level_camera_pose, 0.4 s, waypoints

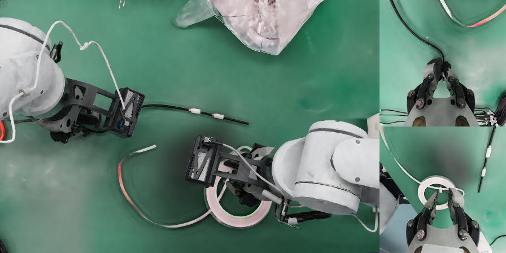R 195 827 97, -29 96 6, 25 1 97, 23. L -52 853 180, 31 95 -9, -27 0 -96, 3. Camera 866, 14 97 21, 99 -15 0
R549707274471596506525501597023 L487713295531595491473500404003

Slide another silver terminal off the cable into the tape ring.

R548707300471596507524500597024 L487713295531595491473500404000
